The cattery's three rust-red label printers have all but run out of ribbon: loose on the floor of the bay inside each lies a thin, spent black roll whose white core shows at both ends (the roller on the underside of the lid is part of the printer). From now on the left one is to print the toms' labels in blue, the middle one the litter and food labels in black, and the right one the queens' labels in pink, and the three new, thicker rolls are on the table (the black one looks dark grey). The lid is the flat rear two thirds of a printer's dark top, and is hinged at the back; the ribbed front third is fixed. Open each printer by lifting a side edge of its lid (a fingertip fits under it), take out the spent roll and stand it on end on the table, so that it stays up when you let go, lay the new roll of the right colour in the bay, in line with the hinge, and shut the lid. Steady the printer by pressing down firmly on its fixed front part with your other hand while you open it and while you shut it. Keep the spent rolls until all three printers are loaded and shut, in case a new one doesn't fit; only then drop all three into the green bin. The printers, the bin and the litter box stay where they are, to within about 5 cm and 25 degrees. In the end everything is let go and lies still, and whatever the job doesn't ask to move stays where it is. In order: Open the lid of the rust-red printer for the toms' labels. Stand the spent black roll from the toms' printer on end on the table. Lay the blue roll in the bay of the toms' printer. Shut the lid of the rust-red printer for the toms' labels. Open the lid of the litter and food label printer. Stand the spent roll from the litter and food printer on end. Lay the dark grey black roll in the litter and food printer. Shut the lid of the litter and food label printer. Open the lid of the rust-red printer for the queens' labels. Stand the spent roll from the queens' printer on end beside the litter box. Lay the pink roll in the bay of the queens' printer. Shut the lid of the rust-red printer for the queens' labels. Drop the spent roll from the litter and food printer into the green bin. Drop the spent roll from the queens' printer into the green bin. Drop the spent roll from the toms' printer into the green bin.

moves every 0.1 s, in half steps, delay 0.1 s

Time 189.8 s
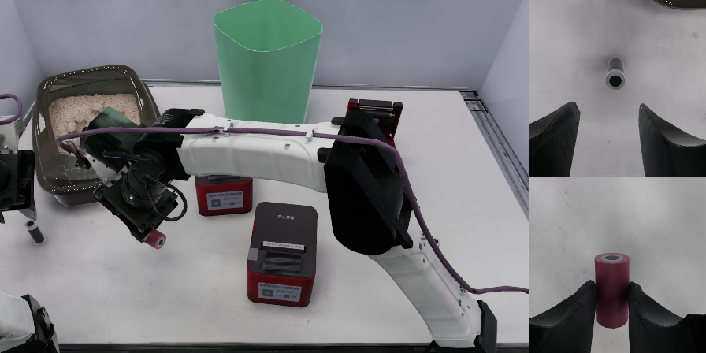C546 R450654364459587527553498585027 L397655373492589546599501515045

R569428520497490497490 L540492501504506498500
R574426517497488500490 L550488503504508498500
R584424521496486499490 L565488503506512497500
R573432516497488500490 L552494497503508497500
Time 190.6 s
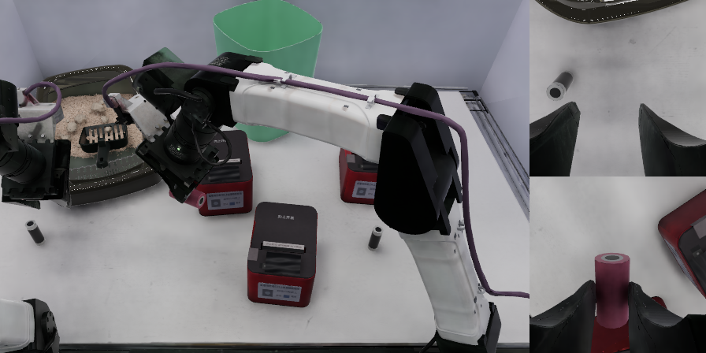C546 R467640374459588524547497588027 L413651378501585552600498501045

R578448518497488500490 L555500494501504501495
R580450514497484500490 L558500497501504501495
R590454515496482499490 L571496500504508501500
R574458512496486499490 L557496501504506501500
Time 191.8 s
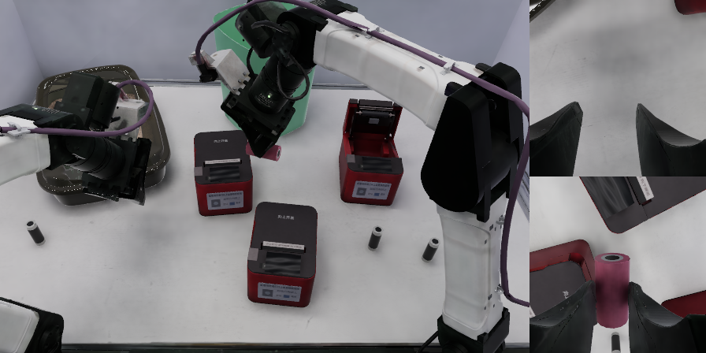C546 R498631392460589520536496593027 L446648379517583553597495476041

R572464507497484503490 L555476524513506501494
R570460507497482506490 L559476525514506500494
R578458513497480506490 L573474527514510500500
R563460509499484507490 L559478525513506498500
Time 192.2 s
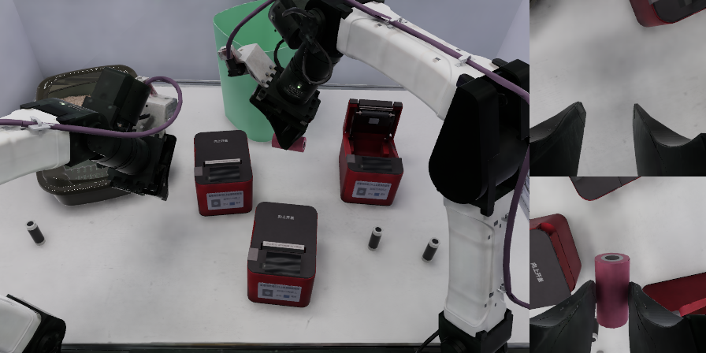C546 R509630397460590517532496595027 L457647381523581554595495468036

R564470510497484506490 L559476525513506498500
R562480506496482504490 L563476526513506498500
R571484514496480504490 L579474527514510500500
R557488509493484504490 L562476525513508498500
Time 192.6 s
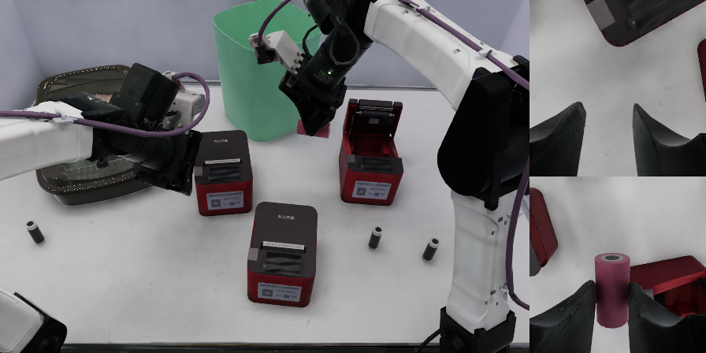C546 R520627402459590517528494596027 L468645383528579554592495461036

R560502512492484503490 L560476523513506498500
R558510511490482505490 L562474525513506498500
R568512515490480505490 L582472527515510498500
R555506508492484506490 L566478523513508498500
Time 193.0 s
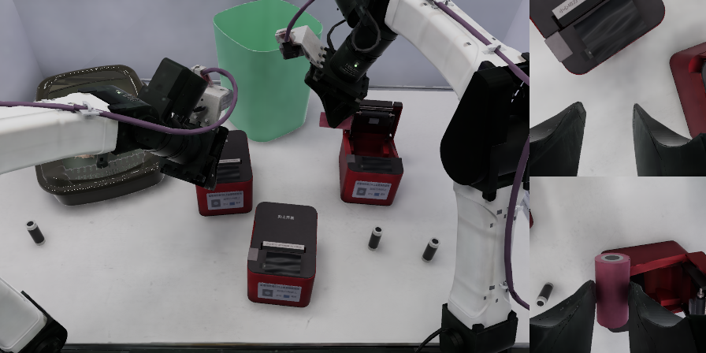C546 R529628407460590516524493597027 L476643385532578554589495455036

R555510508493484504490 L563478523514508497495
R550518505492482506490 L563476523514508497495
R557522512493482507490 L580470525515512498500
R544518508493486507490 L567474522515510498500
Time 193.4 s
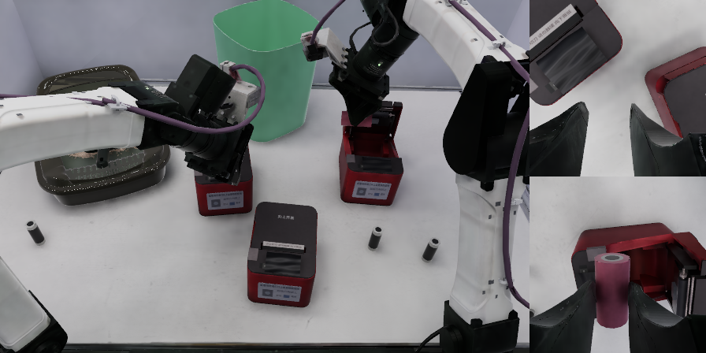C546 R541632413460591513518493598027 L489642387538575554585495448031

R550524508493488507490 L567474522515512498500
R544524508493486507490 L567476525514512500500
R549528512495484509490 L584472527515516498500
R551530512493486507490 L594472525515518498500
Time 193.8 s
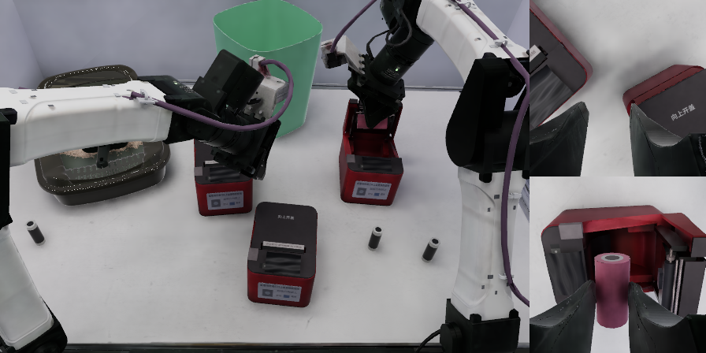C546 R549636417461591512515494599027 L498640388542573553582495442031

R544526506492488509490 L587474521515518498500
R530516500493490510490 L576474519514516500500
R514504494493490510490 L554476515514512500500
R505498488493492510490 L546480513511510500495
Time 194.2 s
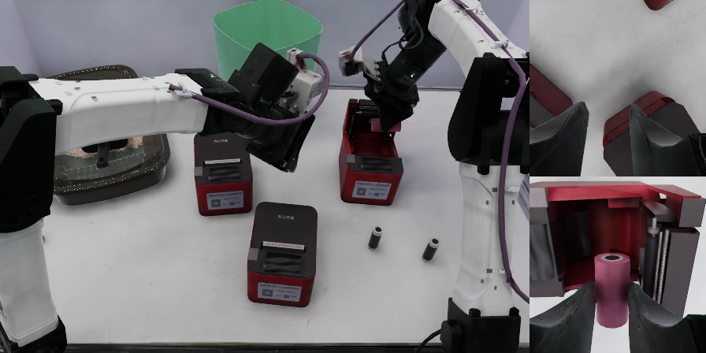C546 R559643422461592510510493599027 L513638392548570552576497435031

R502496486493494510490 L539482509511510500495
R501496482493496510490 L537482510510508498500
R501498482492498512490 L534486507508508500500
R501498482490498510490 L530486506508508500500
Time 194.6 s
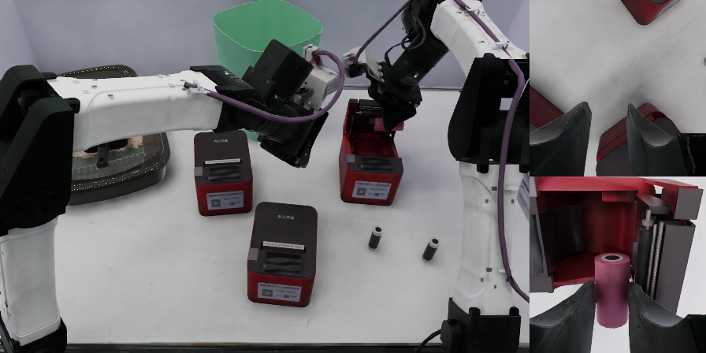C546 R561644424461592510507492599027 L519637393550569552573498432027

R496498480490498510490 L526486505508506500500
R495498479490500510490 L524486503506506500500
R494494480490500510490 L524486503506506500500
R494492478490500510490 L526486505507506498500
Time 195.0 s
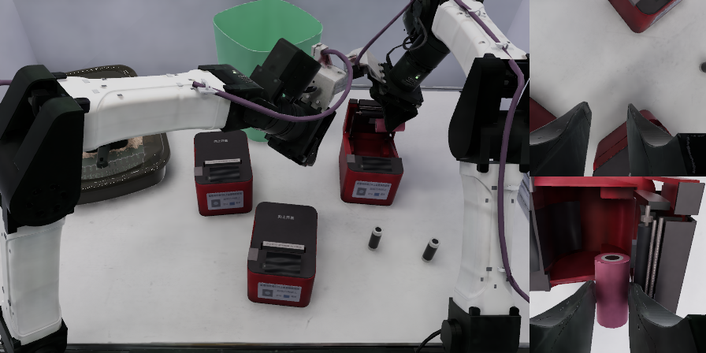C546 R561645424461592510507492599027 L522636394552568552571499430027

R494492478490500510490 L518490501506506500500
R494494480492500509490 L513494498504504501500
R494494486493500507490 L511492500504504501500
R497494492497500506490 L508490500
